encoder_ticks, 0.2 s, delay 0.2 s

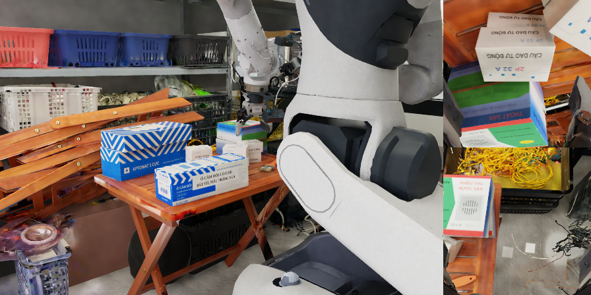R joints -99 -79 95 -126 -78 -4 65, 461 -256 268, 81 9 -57, 11 -99 1, 126. L joints 8 -106 45 -58 116 -35 24, 407 -66 96, 13 -4 -99, 23 97 -1, 103. Camera -499 786 334, 76 -61 -22, -62 -78 0
923,1154,3130,613,1164,2005,2783,126,2139,841,2564,1390,3373,1644,2323,103

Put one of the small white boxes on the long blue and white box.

923,1154,3130,613,1164,2005,2783,126,2232,805,2591,1522,3456,1696,2372,98
